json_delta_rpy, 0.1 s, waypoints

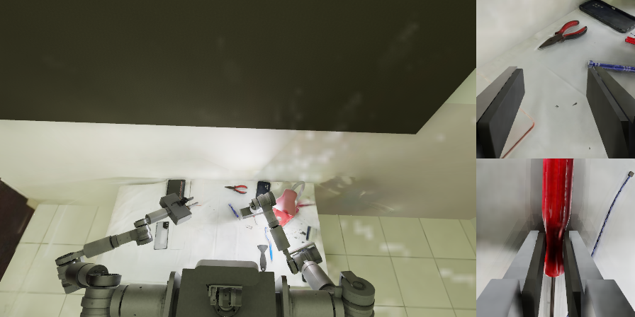R 509 -114 15, 23 -3 -97, 29 -95 10, 9. L 497 209 188, 59 -63 -49, -73 -68 0, 32. Camera -80 -19 1435, 57 0 -82, 3 -100 2

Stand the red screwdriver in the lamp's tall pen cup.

{"right": {"position": {"x": -1.8, "y": -1.7, "z": 14.1}, "rotation": {"roll": -0.5, "pitch": 0.2, "yaw": 0.2}, "grip": 0.00}, "left": {"position": {"x": 0.2, "y": 0.3, "z": -0.4}, "rotation": {"roll": -0.8, "pitch": 0.3, "yaw": 0.1}}}
